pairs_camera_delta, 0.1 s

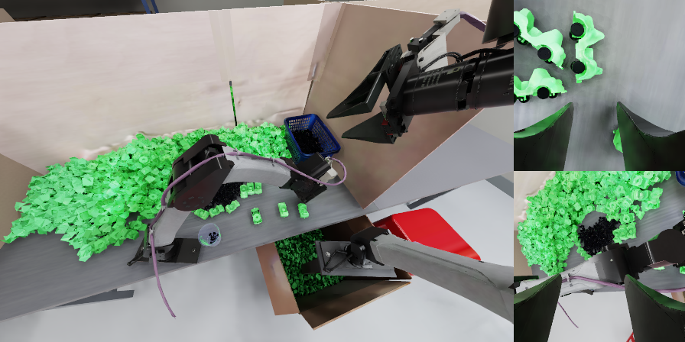R 174 -99 292, -48 -19 86, 74 44 51, 65. L 203 97 606, 56 26 79, 43 72 -55, 46. Camera 569, -2 -61 -79

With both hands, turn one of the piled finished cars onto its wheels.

R: position x=+0 y=+0 z=+0 rotation rx=+0.1 ry=+0.0 rz=+0.0 grip=+1 | L: position x=+9 y=+7 z=+13 rotation rx=-0.5 ry=+0.7 rz=+0.0 grip=-1
